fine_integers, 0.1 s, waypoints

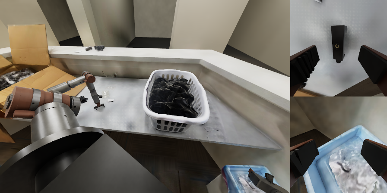R 663 -445 -68, 75 2 -66, 1 -100 -1, 72. L 397 771 69, -1 1 -100, -37 -93 -1, 65. Base. Head 36 41. Camera 135 46 707, 61 44 -66, 59 -81 0
66295,-44531,-6842,-28455,-117,-12847,7181,39689,77091,6898,-30784,5876,138,6497,0,0,0,6356,7206

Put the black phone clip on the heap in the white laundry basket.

66307,-44500,-6808,-28438,-129,-12896,7181,39603,77152,6139,-30764,5845,326,6454,-1,0,-9,6319,7196
